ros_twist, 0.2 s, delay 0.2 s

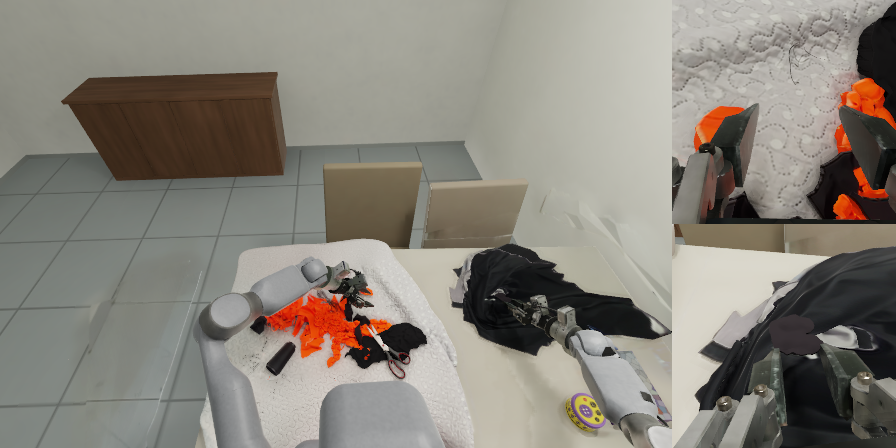R 560 -580 120, 81 30 -51, 36 -93 2, 28. L 594 -78 116, 9 -69 -72, -99 -13 0, 54. Camera -57 47 1202, 69 0 -72, -3 -100 -2

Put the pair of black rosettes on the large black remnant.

right_twist: {linear: {x: 0.063, y: -0.104, z: -0.071}, angular: {x: 0.10, y: -0.10, z: -0.45}}
right_gripper: {position: 0.000}
left_twist: {linear: {x: 0.077, y: 0.030, z: -0.026}, angular: {x: 0.04, y: 0.00, z: 0.14}}
left_gripper: {position: 0.055}
